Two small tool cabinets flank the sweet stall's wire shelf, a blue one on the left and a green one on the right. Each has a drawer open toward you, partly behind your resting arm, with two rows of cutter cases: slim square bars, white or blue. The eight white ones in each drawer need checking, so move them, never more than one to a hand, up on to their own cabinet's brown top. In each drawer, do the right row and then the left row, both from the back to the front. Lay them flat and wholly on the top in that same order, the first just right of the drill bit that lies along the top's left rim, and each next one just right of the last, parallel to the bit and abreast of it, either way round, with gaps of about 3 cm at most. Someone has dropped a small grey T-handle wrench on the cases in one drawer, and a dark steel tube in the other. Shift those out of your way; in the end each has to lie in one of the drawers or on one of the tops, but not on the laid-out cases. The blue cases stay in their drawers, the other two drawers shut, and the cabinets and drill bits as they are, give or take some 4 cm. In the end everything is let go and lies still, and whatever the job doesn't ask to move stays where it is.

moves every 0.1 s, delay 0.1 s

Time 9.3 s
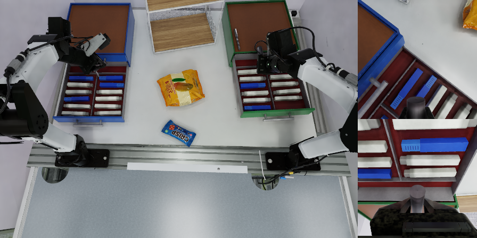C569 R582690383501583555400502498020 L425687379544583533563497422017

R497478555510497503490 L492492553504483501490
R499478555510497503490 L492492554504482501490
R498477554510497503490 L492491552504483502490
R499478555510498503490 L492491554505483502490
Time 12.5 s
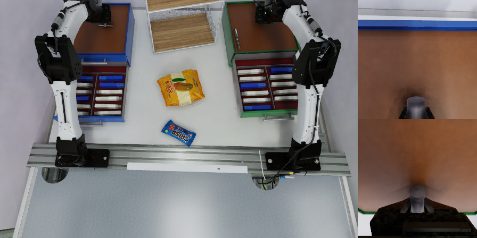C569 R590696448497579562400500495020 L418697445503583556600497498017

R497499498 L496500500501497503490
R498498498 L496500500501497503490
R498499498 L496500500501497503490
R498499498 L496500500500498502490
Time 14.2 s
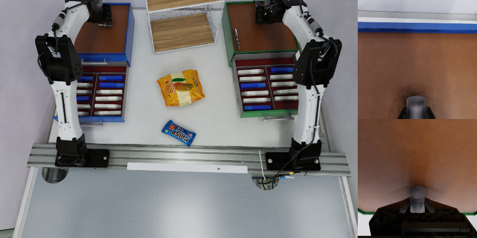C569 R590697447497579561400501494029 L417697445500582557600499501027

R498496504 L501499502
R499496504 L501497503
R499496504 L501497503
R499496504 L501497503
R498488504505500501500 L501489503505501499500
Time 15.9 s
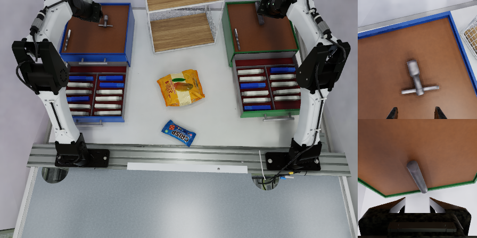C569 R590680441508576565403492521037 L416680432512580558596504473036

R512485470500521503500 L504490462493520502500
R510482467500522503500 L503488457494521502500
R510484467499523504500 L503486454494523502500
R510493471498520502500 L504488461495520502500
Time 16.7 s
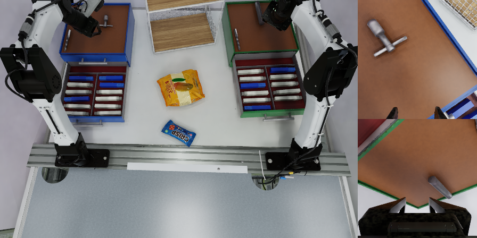C569 R595678423521584551417488555037 L416680411523589539581505441036

R513493459493523501500 L504491455498523500500
R511492465494519500500 L504494461498520500500
R512494462494520500500 L505499460499520500500
R512496461493521500500 L505505461499521500500
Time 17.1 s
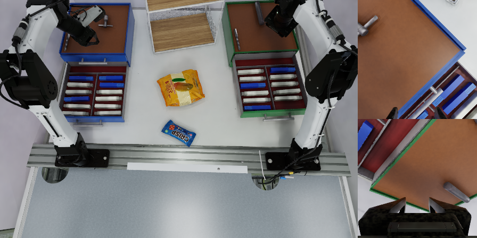C569 R597678413525588540428489569037 L416681401526591531569504428036

R511497464494520499500 L505509463499519500500
R511502464495520499500 L504511466500519500500
R511507464496519499500 L504515468502519499500
R512511462496520499500 L504519467502520499500
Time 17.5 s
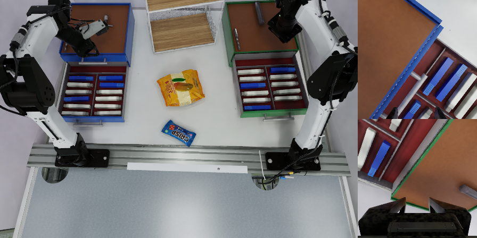C569 R599679404528591529441492580037 L416687390528593523557503418036

R511515465498520500500 L503522468503520499500
R511519468499520500500 L504521471504520500500
R511525469500520501500 L504523471504520499500
R510527473502521501500 L504524472504521500500
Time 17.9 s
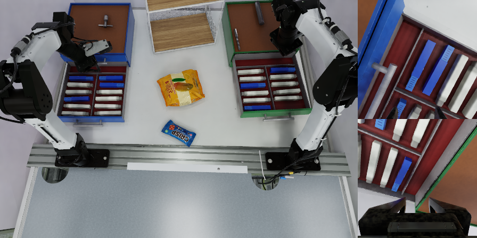C569 R602686392530594518455497589037 L416697378529594515542501409036

R509528477503521502500 L504523474504520500500
R507525481504519502500 L504521478504519499500
R506518488504516502500 L503514484505515499500
R505515492504515501500 L503511489505515499500
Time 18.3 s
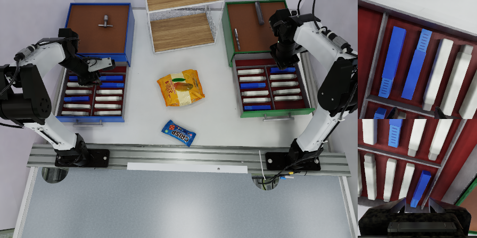C569 R603696382531594511470498595037 L416707369530595509526501404036

R505512495504514501500 L503508492504513499500
R506512495503514501500 L503507493503513499500
R507511494502513501500 L503507492502511499500
R507508496502511500500 L503507491501510499500
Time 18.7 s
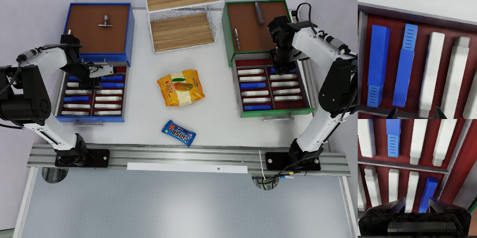C569 R603701380529595510480496598037 L416711367530595509516504401036

R507507496502510500500 L503508491500509499500
R506505496501508499500 L503505493500507499500
R506505497501508499500 L503505494500507499500
R507505497501508499500 L502507493499506499500
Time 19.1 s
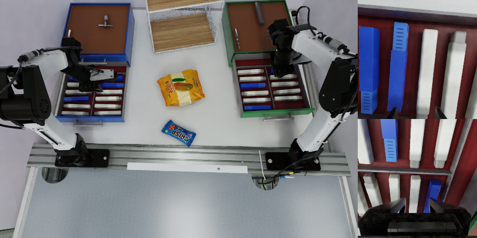C569 R603703379528595509487495599037 L416713366530595509509506401036

R507507497500508499500 L502508493498507500500
R507506496500506499500 L502507493498505499500
R506503497500505499500 L503506493497504499500
R506503498499504498500 L502505493497503499500
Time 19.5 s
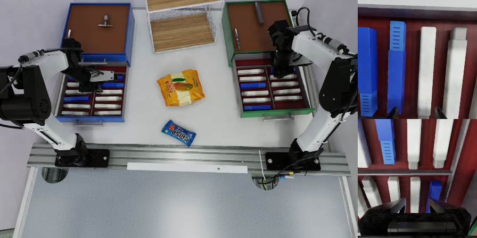C569 R604704379528596509491494599037 L416713366529595509506508400036

R506501498499503498500 L503505493496502499500
R506500498499503498500 L502505493496502498500
R507500498499503498500 L503504492496502498500
R506500498499502498500 L503504493497502498500
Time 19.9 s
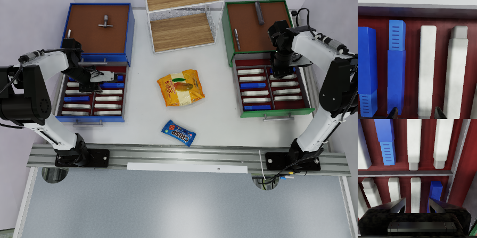C569 R604705378527596508493494600037 L416714366529595509504508400036

R505500499 L503501495498501498500
R503500500 L503500496
R503500500 L502500497
R502500500 L503500497
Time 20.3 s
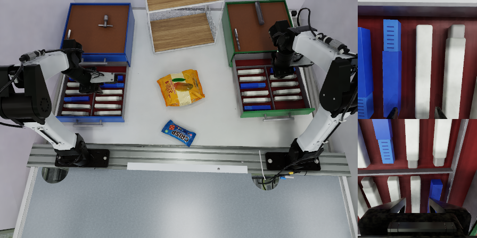C569 R604705378528596508494493600037 L416715366529595508503507400036

R502500500 L502500498
L502500498
hold
hold
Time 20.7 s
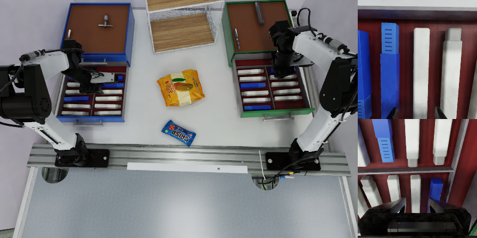C569 R605705378529596508494493600037 L417715365530595507503506400036

hold
hold
hold
R500504501500500500490 L500502500499500500490
R500506501499500499490 L500505500498500500490
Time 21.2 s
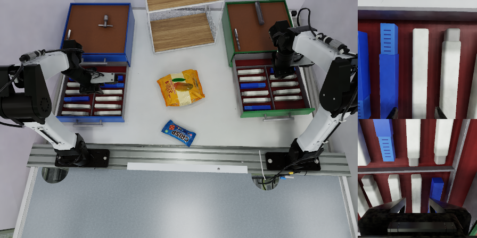C569 R605705378529595508494494600035 L417715365531595507503506400035

R500509501498500499493 L500508500498500500493
R500512501 L500509500498500500500
R499510502 L500506502
R499509502499500500500 L500507502499500500500
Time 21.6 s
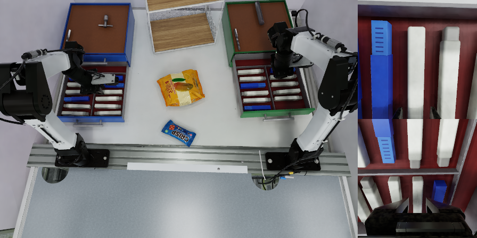C569 R605707378530595505494496600027 L417717364531595503503502400027

R499509501 L500508503
R499510501498500500500 L500508504499500500500
R499508502 L500505505
R499505502 L500501505
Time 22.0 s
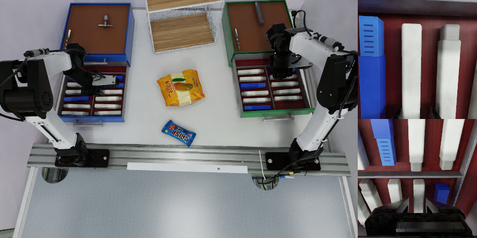C569 R605709377530595503494498600027 L417719363531595500503499400027

R499503503 L500499506
R499501503 L500498507503500501500
R499501503 L500498506503500501500
R499501503 L500498506503500501500
R499500503 L500498506
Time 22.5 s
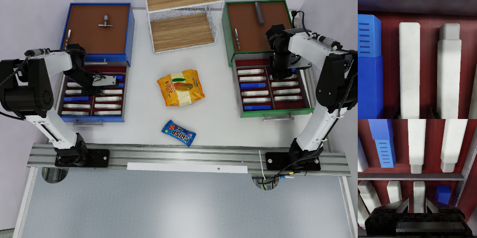C569 R605710377531595502494499600027 L417720363531595499503498400027

R499500502 L500498505
L500498504
L500498504
L499498501
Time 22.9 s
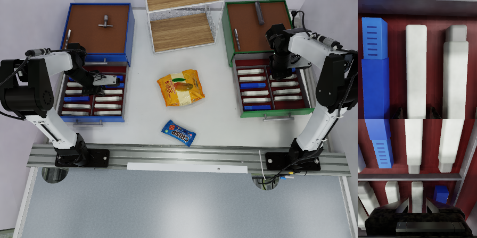C569 R605710378530595503494498600027 L417720364531595502503501400027

L498498500
L498498500
L498498500
L498499500
L498498500
L498499500
L499499499
hold
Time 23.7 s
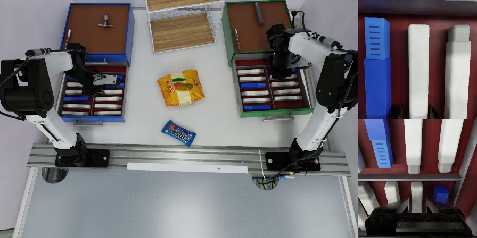C569 R605710378530595503494498600027 L417720365530595502503501400027

hold
R499500500500500500480 L500499499500500499480
R500500500500500500480 L500499499500500499480
R499493500500500500488 L501491499500500499487
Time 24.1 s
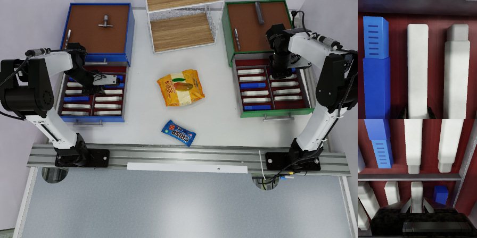C569 R605710378530595503494498600020 L417720364530595502503501400020

R500485499500500500493 L501484499500500499493
R499468500500498500493 L500467501500498499493
R498452500500496500493 L500452503501496499493
R494440503500489500490 L496443506500489499490
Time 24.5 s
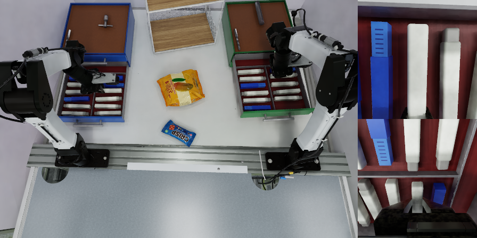C569 R605707379530595503494498600015 L417715365530595502503501400015

R491433503500481500490 L492441506499482499490
R488442502499477500490 L488448507496478499490
R485454502498475499490 L486456508495476498490
R483467501497476499490 L486464509494478498490
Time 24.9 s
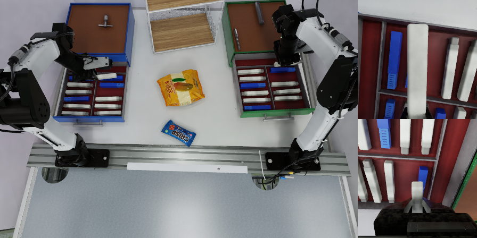C569 R604691384529595509484496599015 L415696370529595511517506402015

R479479507497474499490 L483470514495476498490
R476487513498472499490 L481473519495474498490
R473494518498469499490 L478486525495472498490
R471500521497468499490 L476499528495470498490
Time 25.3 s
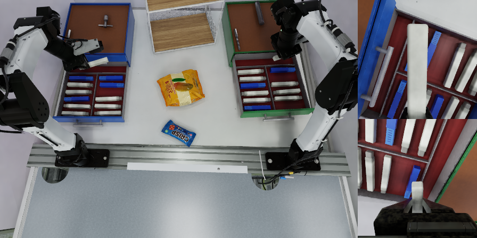C569 R599684387528595515464496593015 L410683375528594518538506408015

R470500522497467499490 L475509529494470498490
R469499525499467500490 L475511531496469498490
R468497525500467500490 L474508536498469499490
R467497526501467501490 L474506539500469499490
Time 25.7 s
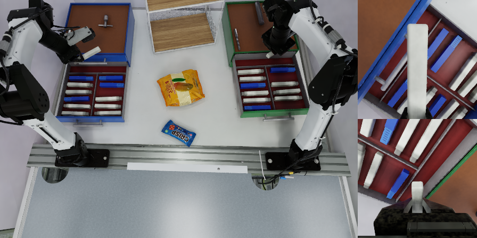C569 R592685393525595518440500580015 L405683381524595519562500422015

R466497527501466501490 L473506541501469500490
R466497528501466501490 L472506542501469500490
R465497528501466501490 L471507542501468500490
R465497528502466501490 L470507542501468500490
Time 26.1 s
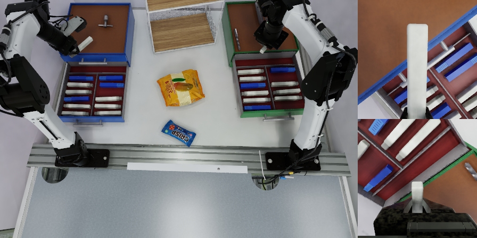C569 R585685400519595523421501561015 L399683390518595524581500442015

R465497526502466501490 L470507542502468500490
R465497525501466501490 L470507541502468500490
R465497525502466501490 L470508540502468500490
R466499523501466501490 L471510539502468500490
